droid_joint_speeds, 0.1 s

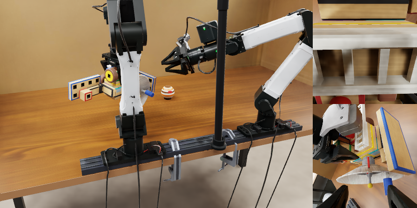R joints 54 62 39 3 -7 51, 197 66 238, 43 83 -35, 38 -52 -76, 41. L joints -5 83 77 -80 -7 52, 253 244 189, 8 10 -99, -85 -52 -12, 63. Camera -722 420 517, 87 -30 -40, -33 -95 -1

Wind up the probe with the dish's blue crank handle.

[-0.18, 0.39, -0.14, 0.40, -0.12, -0.20, 0.58, 0.15, 0.12, 0.13, -0.02, -0.01, -0.38, 0.76]
